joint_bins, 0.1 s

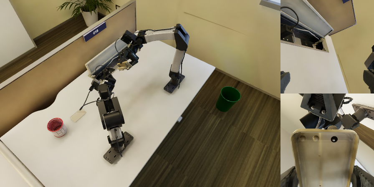R joints 22 87 69 -40 -78 71, 228 -38 278, -27 95 -18, -57 -30 -76, 52. L joints -33 81 22 50 15 -60, 301 60 170, 65 -74 -16, -26 -41 88, 81. Camera -343 553 1095, 36 -47 -81, -79 -61 0

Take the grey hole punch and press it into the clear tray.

128 128 128 128 128 128 127 127 125 124 136 132 133 255
